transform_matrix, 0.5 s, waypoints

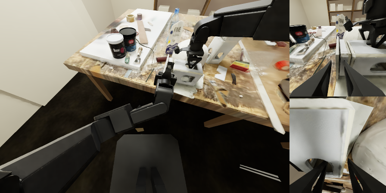R 632 -254 93, -9 -16 -98, 97 -22 -5, 51. L 565 -93 92, 96 -22 -17, -23 -97 -3, 32. Base. Camera 216 26 418, 51 0 -86, -1 -100 0
right matrix: 0.212 0.973 -0.091 0.632 0.962 -0.224 -0.155 -0.254 -0.171 -0.055 -0.984 0.093; gripper: 0.051
left matrix: 0.161 -0.226 0.961 0.565 -0.071 -0.973 -0.217 -0.093 0.984 -0.033 -0.173 0.092; gripper: 0.032
base: 0.000 0.000 0.000

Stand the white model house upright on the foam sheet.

right matrix: 0.217 0.972 -0.085 0.632 0.961 -0.228 -0.158 -0.254 -0.173 -0.047 -0.984 0.094; gripper: 0.000
left matrix: 0.158 -0.228 0.961 0.566 -0.072 -0.973 -0.219 -0.093 0.985 -0.035 -0.171 0.093; gripper: 0.000
